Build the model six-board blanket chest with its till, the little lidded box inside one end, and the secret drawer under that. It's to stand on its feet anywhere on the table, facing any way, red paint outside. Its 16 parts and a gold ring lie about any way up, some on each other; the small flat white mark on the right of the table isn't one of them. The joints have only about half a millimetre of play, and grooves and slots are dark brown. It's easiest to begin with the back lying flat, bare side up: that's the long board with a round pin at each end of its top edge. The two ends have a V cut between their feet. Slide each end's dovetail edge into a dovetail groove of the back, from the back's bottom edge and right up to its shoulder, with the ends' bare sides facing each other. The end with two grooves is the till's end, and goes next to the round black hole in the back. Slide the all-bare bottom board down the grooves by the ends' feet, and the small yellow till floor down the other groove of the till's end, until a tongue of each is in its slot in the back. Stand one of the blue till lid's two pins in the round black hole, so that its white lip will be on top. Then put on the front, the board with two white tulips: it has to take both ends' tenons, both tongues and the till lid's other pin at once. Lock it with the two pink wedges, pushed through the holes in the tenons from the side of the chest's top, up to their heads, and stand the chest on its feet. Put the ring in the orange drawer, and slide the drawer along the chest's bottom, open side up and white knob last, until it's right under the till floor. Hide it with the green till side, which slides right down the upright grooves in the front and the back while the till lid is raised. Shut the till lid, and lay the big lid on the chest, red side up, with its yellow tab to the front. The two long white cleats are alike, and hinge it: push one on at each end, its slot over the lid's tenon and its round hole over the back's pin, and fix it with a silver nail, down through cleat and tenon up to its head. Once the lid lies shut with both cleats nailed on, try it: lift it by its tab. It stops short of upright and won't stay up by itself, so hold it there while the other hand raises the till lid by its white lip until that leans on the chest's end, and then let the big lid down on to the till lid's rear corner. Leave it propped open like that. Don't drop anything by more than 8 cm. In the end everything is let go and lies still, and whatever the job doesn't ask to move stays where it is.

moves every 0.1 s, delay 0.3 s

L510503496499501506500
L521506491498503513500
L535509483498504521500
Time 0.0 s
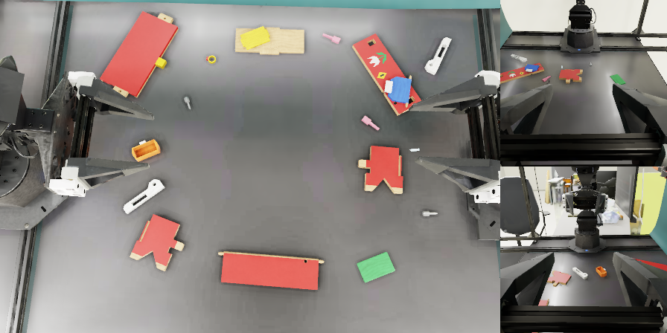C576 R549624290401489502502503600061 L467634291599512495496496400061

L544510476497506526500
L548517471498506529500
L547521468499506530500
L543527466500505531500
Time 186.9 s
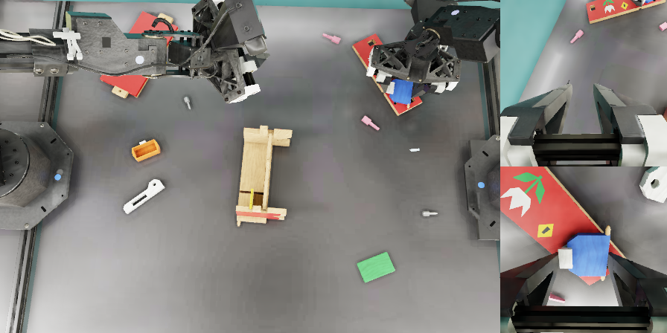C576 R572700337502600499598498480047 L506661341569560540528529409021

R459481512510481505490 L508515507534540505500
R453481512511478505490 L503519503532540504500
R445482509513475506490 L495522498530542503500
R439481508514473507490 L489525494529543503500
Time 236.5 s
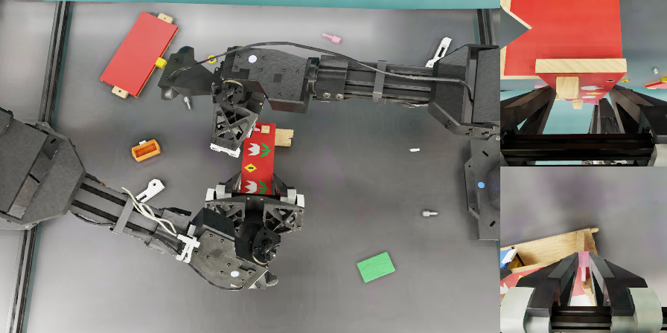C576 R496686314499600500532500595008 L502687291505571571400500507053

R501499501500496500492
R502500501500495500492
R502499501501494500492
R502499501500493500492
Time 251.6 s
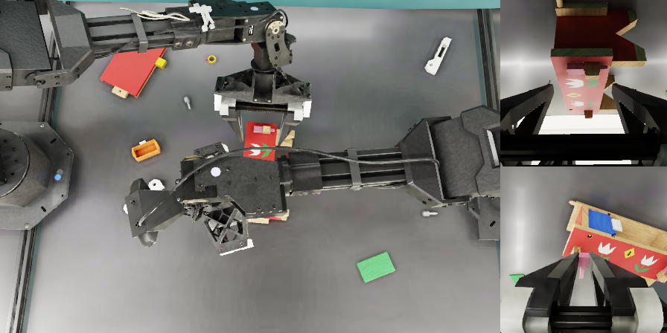C576 R494675277517599504474500597009 L504683307496587450600500491060

hold
R500497498
R500496498
R500495498
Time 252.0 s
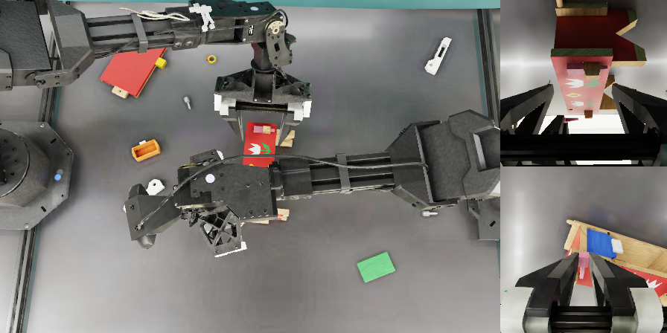C576 R491683276515599504474500597009 L504683307496587450600500491060

R500495499
R500496499
R500495499
R500494499
R499495499
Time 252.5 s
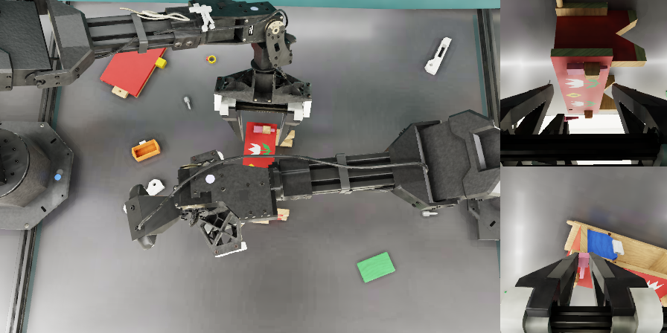C576 R491684276515599504474500597009 L504683307496587450600500491060

R499495500
R499496499
R499496499
R499497499
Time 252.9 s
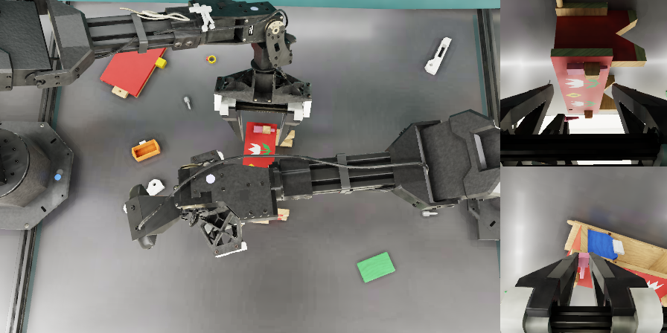C576 R491684276515599504474500597009 L504683307496587450600500491060

hold
hold
hold
hold
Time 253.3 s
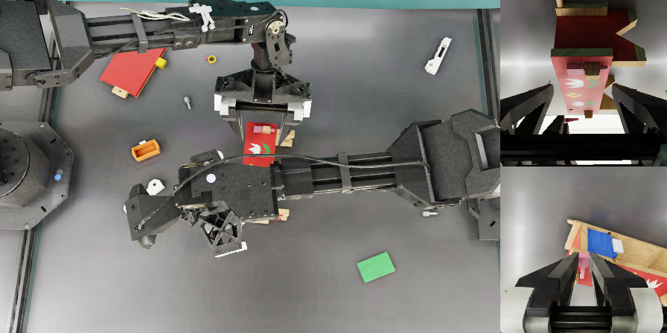C576 R491683276515599504474500597009 L504683307496587450600500491060

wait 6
R501502500 L500502499
R502505500500502499492 L499505497
R502506500 L499506496
R504508500501503499492 L499507495
R504509500501503499492 L500507495
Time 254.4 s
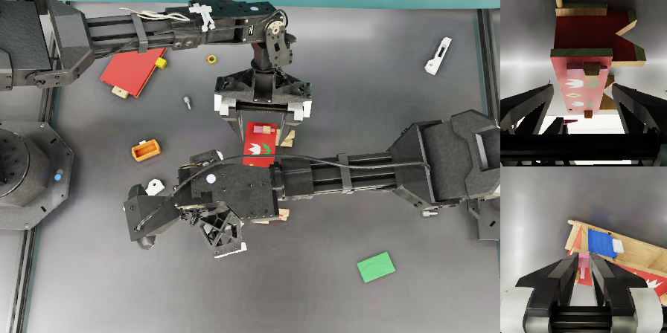C576 R491682276514599504474500597009 L504683307496587451600500492060

R504508500 L500507496
R504506500 L499509495
R505505500 L499509495
R505504500 L498508495
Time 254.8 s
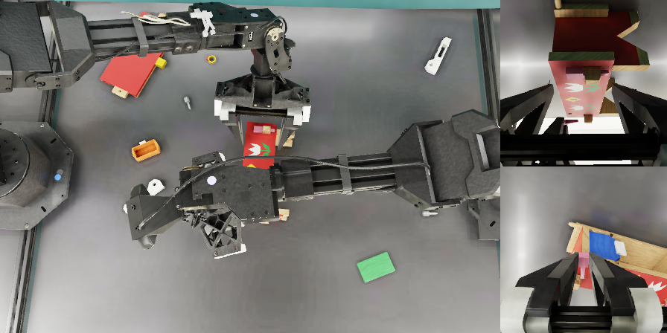C576 R491684276514599504477500597009 L503685306496587451600500492060

R504503501 L499505497
R503502501 L499503498
R503501501 L500502499
R502502501 L500502499
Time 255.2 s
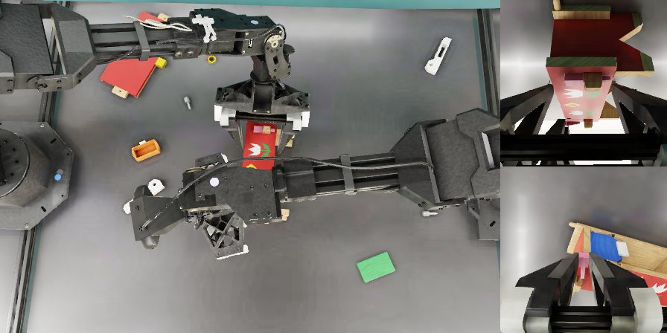C576 R492685276514599504477500597009 L503687304496587451600500492060

R502503501 L499502499499501501460
R502502500 L500501499499501500460
L500500499500501500460
L500501500500501500460
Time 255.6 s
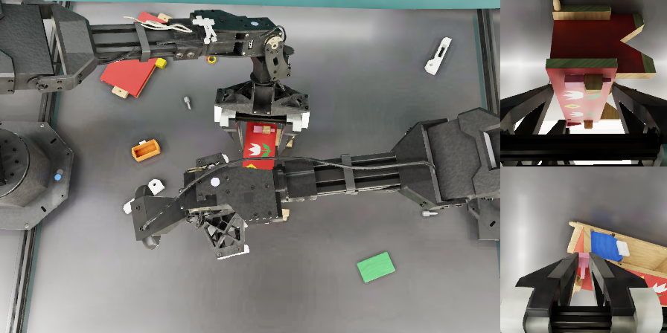C576 R493686276514599504477500597009 L503687304496587451600500492057

L500500500500500500460
hold
hold
L500501500
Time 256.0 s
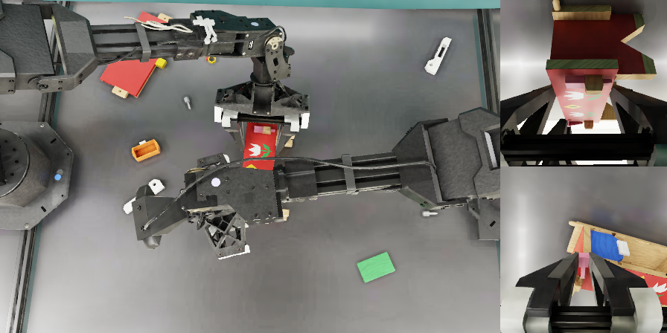C576 R493686276515599504477499597009 L503688304496587450600500492053

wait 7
L499502499
hold
R501500501500503499492
R502500500500505499492
R502500500500504500492
R502499500
R502500501500502500492
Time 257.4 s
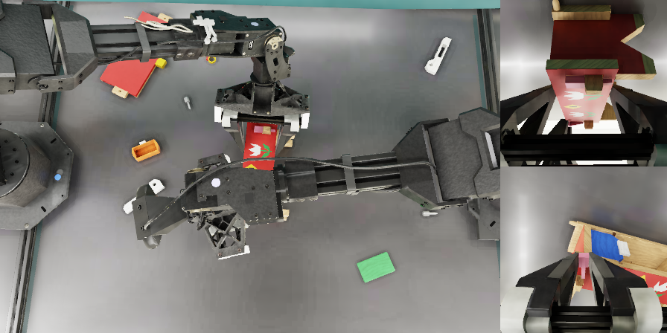C576 R493686275515599504479499598008 L503688304496587450600500491053

R502499501
R501500500500504500492
R501500501500505499492
R501499500500506499492
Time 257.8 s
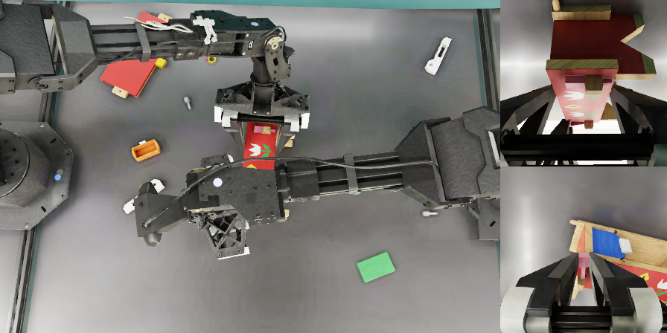C576 R494686275515599503482499598008 L503688304496587450600500491053

R500500502500507500492
R499500502499508501492
R500500502499508500492
R502500502499507500492
